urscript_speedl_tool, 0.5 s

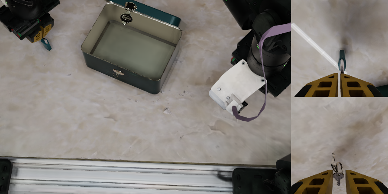R 202 606 280, 16 98 14, -67 1 74, 12. L -212 650 394, -1 100 -2, 70 2 72, 0. Camera 709, 0 93 37, 100 0 0

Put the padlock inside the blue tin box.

speedl(in_tool([0.000, 0.000, 0.000, 0.00, 0.00, 0.00]), a=5) # right
rq_move(255) # right
speedl(in_tool([0.000, -0.003, -0.021, 0.02, 0.00, -0.03]), a=5) # left
rq_move(255) # left
